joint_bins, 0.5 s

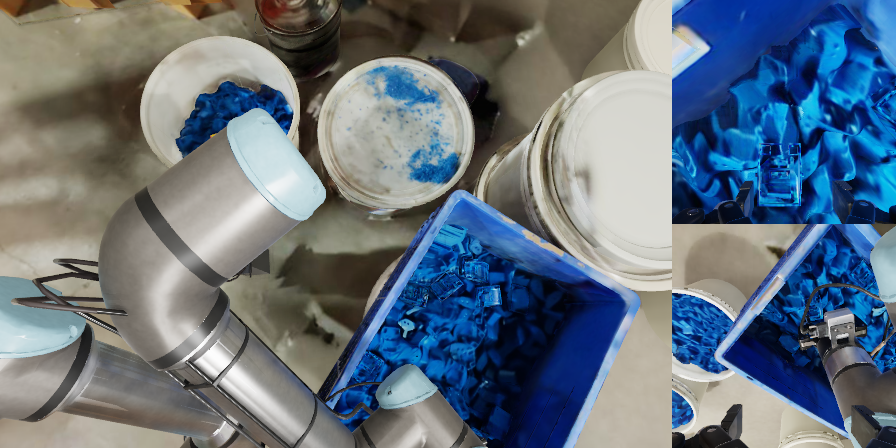R joints 46 -127 111 -95 -70 -42, 374 -277 930, 49 1 -87, -3 100 0, 87. L joints 35 -68 101 -124 -95 -70, 430 -189 599, -5 -6 -100, -26 97 -5, 67. Camera 283 71 1434, 2 19 -98, 100 -8 0

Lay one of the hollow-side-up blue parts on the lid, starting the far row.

128 128 128 128 128 128 254 128 128 128 127 128 129 195
